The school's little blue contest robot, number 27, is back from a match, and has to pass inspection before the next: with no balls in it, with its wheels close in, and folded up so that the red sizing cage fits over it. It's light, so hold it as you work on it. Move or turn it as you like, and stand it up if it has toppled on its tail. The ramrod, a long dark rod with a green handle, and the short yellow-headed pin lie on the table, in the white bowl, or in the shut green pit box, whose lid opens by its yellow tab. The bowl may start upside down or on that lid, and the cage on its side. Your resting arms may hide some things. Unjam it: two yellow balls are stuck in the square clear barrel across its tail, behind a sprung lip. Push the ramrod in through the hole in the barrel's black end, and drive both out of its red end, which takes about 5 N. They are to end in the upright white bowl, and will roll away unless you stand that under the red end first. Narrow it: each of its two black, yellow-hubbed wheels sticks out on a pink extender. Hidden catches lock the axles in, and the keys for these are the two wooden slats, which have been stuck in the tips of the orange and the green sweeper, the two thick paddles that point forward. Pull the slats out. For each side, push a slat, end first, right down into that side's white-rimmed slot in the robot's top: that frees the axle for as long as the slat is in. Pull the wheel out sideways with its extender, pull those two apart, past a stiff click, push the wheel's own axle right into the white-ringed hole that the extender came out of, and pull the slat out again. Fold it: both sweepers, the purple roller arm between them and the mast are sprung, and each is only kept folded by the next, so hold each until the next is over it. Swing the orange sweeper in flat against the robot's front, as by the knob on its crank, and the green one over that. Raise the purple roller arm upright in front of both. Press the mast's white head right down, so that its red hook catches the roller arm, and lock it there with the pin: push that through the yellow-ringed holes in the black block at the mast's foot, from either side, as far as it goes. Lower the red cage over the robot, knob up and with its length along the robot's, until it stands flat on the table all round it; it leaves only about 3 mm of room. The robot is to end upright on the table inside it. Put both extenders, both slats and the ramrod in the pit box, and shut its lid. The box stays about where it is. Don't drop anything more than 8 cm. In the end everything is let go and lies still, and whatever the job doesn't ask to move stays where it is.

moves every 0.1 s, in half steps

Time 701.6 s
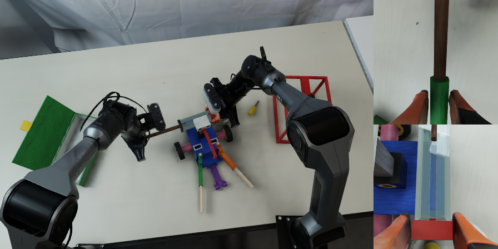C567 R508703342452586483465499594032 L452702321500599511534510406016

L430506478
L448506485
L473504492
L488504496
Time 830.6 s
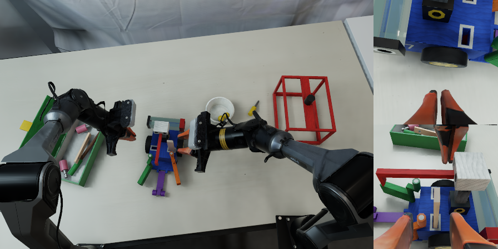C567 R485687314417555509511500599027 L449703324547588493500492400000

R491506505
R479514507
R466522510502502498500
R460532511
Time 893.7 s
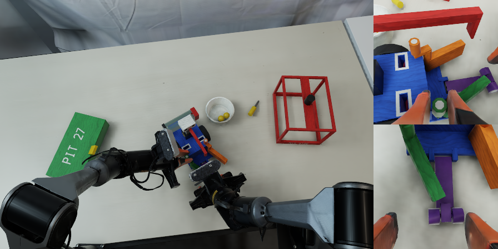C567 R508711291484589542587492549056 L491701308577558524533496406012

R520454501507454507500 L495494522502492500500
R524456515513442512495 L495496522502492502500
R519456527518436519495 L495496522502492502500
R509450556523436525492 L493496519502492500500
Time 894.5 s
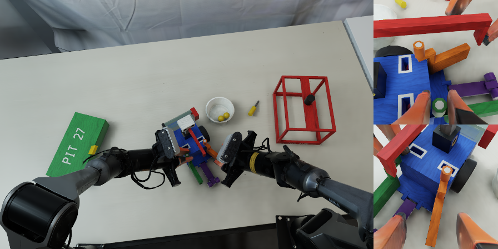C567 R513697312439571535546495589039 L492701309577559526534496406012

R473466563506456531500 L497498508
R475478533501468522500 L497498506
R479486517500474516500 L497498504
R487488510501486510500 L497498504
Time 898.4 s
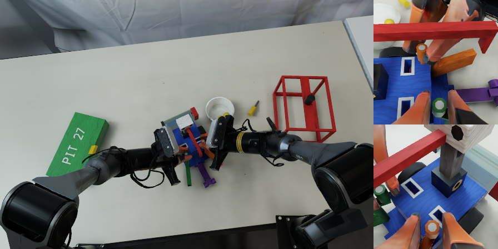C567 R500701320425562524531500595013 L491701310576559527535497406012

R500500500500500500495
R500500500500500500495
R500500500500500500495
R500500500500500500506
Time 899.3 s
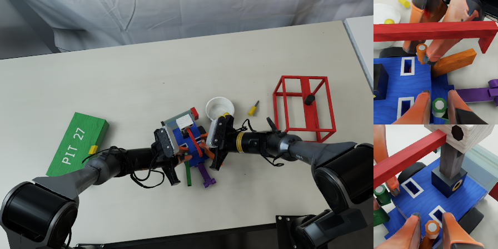C567 R500701320425562524531500595013 L491701310576559527535497406012

R523514507497502494500 L496508497
R527518506497502494500 L494510497497500504500
R528518500497502494500 L494512497
R529518496497500494500 L494512499
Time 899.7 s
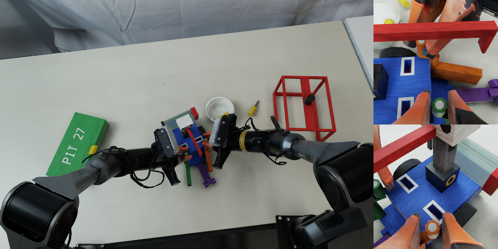C567 R502701321425562525532500595013 L491701310576559527535497406012

R529520492495500493500 L492512499
R528520488495500493500 L492512499
R524520489495500493500 L492512499
R522520485495500493500 L492510501
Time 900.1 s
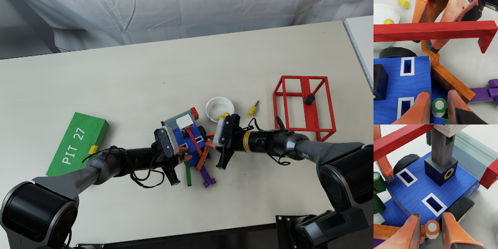C567 R505701321425562525531500595013 L491701310576559526535497406012

R521520481495498493500 L492510501497498504500
R519520482495500493500 L492510501
R517520480495498493500 L494510501
R515520476495498493500 L494510501
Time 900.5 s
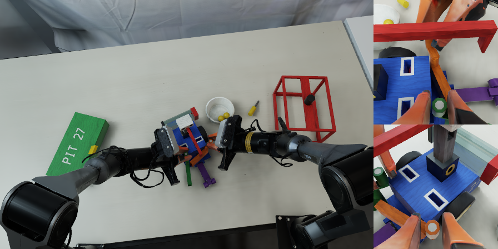C567 R506701320425562525531500595013 L491701310577559526534497406012

R513520478495498493500 L494508501
R511520481495498493500 L494508501
R510520485495498493500 L494508501
R510520485495498493500 L494508501
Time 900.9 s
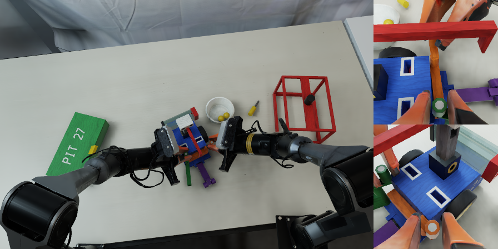C567 R506701319425562524531500595013 L491701310576559526534497406012

R510520485495498495500 L496506501
R510520485495498495500 L496506501
R508518487495498495500 L496506501
R508518487495498495500 L496506499
R507516491497498496500 L496506499
R507514493 L492506497
R507512495 L489508492
R507512495 L485508488
R504512497497500496500 L482508483
R504514497 L483508479498502502500
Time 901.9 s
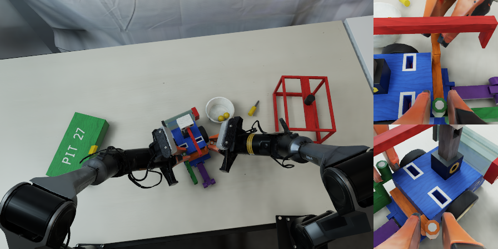C567 R506701319425562524530500595013 L489701310576559526535497406012

R507514495 L485508474
R507514495 L490508470
R506514497 L492508467
R504512497 L496508471
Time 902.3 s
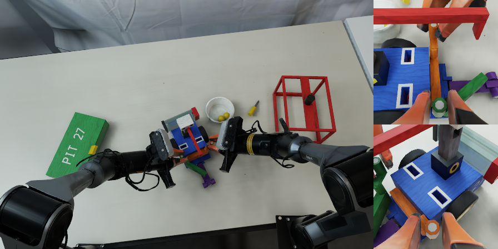C567 R506701319425562524530500595013 L488701308576559527535497406012

R504510499498502498500 L500508470498504502500
R504510499 L503506466498506502500
R504510499 L502506468498506502500
R504510501 L506506469498506500500
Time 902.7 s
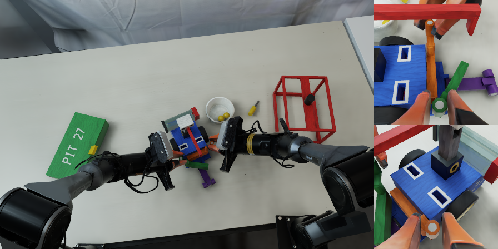C567 R506701319425562524530500595013 L487701307576559527535497406012

R504508503 L509506467498506500500
R504508503 L506506469
R504508501 L506506473
R506510501 L505506475
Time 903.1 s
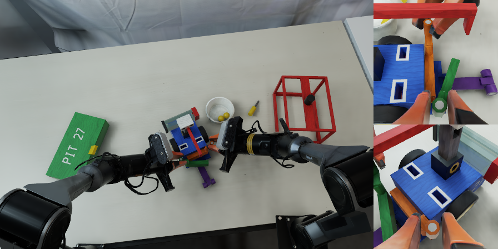C567 R506701319425562524530500595013 L487701306576559527536497407012

R506510501 L505506475
R506510501 L505506475
R504510501 L505506475
R504510501 L505506478
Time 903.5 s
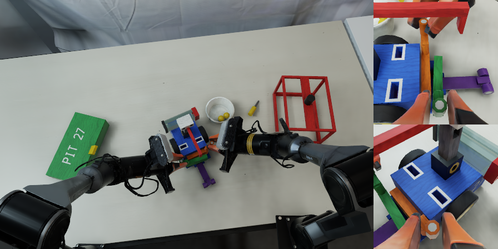C567 R506701319425562524530500595013 L487701305576559526535497406012

R506510501 L504506486
R506510501 L503504490
R504510501 L503504490
R501502504500502500500 L503504490
R497494508502502502500 L503504490
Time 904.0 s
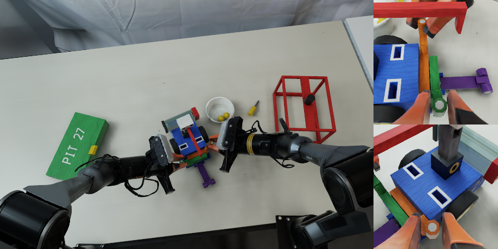C567 R506701319425562524530500595013 L488701305576559526535497406012

R497494506502502502518 L503504490
R499496504500502502518 L503504490
R497492508502502502510 L503504490
R492482513505502505500 L503504490
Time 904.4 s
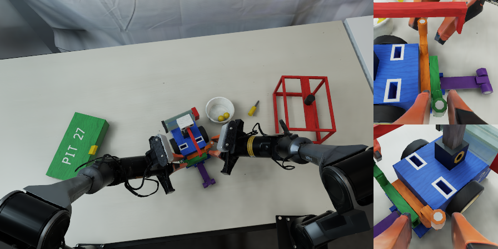C567 R508704317427564522530501595030 L488701305576559526535497406012

R490480515505502507500 L503504490
R490478515505502507500 L503504492
R505468509505502507500 L503504492
R522458501505502507500 L503504490
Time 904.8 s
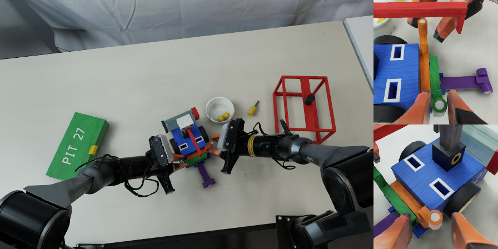C567 R508702318426563524532500595030 L488701305576559526535497406012

R531456496 L503504490
R532464488 L503504490
R520476489500498502534 L503504490
R509486493498500502534 L503504490
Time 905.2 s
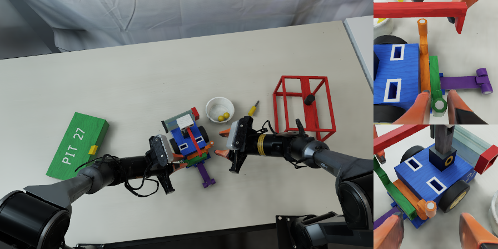C567 R513697317426562525532500595053 L488701305576559526535497406012

R510500485494514497519 L503504490
R513510476493528493500 L503504490
R518522454483544488500 L503504490
R519530436476554483500 L503504490
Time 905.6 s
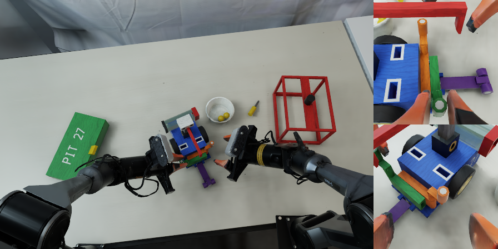C567 R515699311434568531545503589063 L488701305576559526535497406012

R503526430468556482500 L503504490
R487520432466556483500 L503504490
R472516438466560479500 L503504490
R465514443469564476500 L503504490
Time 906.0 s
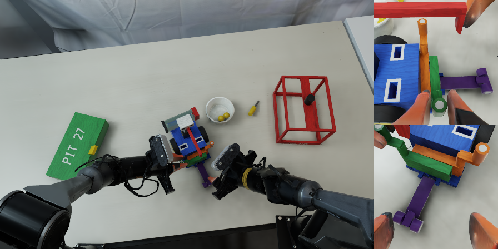C567 R511704298454581535569509571063 L488701305576559526535497406012

R472512450477560475500 L503504490
R485516449483556474500 L503502492
R497516461491544477500 L503504492
R502510470496534481500 L503504490
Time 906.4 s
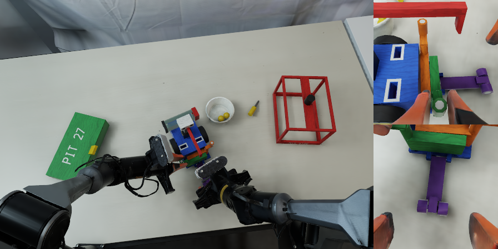C567 R508706289475590537587504549063 L488701305576559526535497406012

R504504484500520488500 L503504490
R503500494501512494500 L503504490
R504500503500506498500 L503504490
L503504490
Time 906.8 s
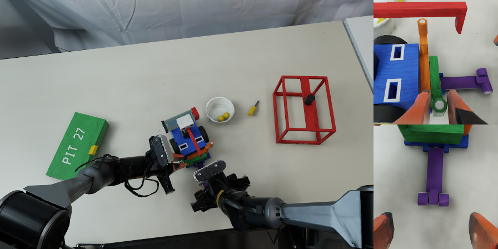C567 R508707288480590538589501545063 L488701305576559526535497406012

L503504490
L503504490
L503504490
L503504490
L503504490
L503504490
L503504490
L503504490
L503504490
R495512505 L503504490
R494526513502502498500 L503504492
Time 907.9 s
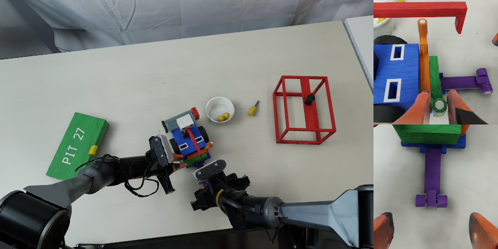C567 R509708289483591538591499542063 L488701305576559526535497406012

R489540519502502500500 L503502492
R483548522502502502500 L503502492
R483542518 L503504492
R488534513 L503504492
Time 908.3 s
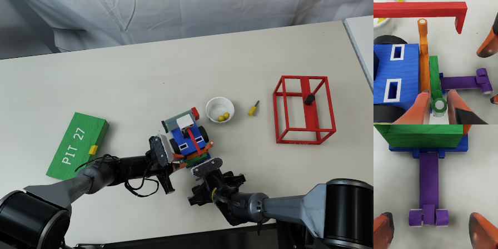C567 R507715292484590540592499540063 L488701305576559526535497406012

R491518505 L503502492
R496508499 L503502492
R496504497 L503504492
R499504496 L503504492
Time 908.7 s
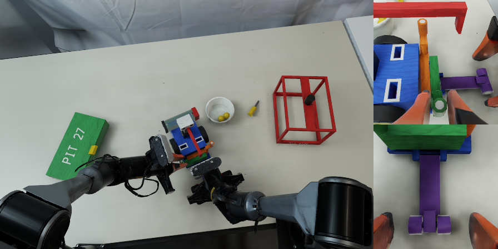C567 R506716293483590540592499540063 L488701305576559526535497406012

R499502496 L503504490
R499502496 L503502492
R501502496 L503502492
L503502492
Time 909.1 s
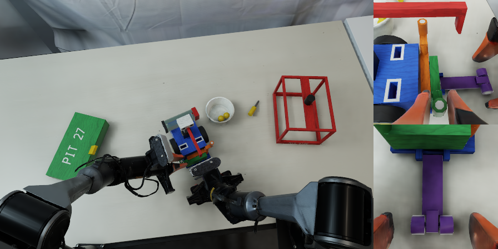C567 R506717293482590539591500541063 L488701305576559526535497406012

L503504492
L503504492
L503502492
R500500500500500500495 L503502492
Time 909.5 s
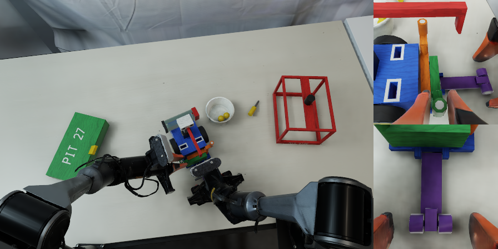C567 R506717293483590539591500541062 L488701305576559526535497406012

R500500500500500500495 L503502492
R498500500500500500492 L503504492
R498500500500500500492 L503504492
R500500500500500500492 L503504492
